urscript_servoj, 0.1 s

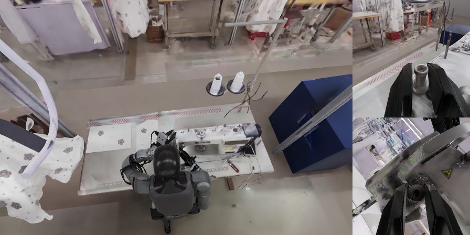R joints 10 1 -12 -5 -62 -70 -15, 200 -67 124, 70 58 43, 3 -62 79, 19. L joints -55 41 -20 -50 -87 47 42, 271 -27 247, 70 -71 -4, -71 -70 -1, 17. Camera -191 -16 1169, 52 -3 -85, -7 -100 -1
servoj([0.1742, 0.0165, -0.2068, -0.0941, -1.0811, -1.2142, -0.2628]) # right
rq_move(197) # right
servoj([-0.9643, 0.7156, -0.3416, -0.8640, -1.5191, 0.8134, 0.7396]) # left
rq_move(203) # left

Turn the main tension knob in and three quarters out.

servoj([0.1734, 0.0122, -0.2000, -0.0972, -1.0858, -1.2064, -0.2813]) # right
rq_move(146) # right
servoj([-0.9586, 0.7084, -0.3443, -0.8647, -1.5157, 0.8048, 0.7501]) # left
rq_move(160) # left
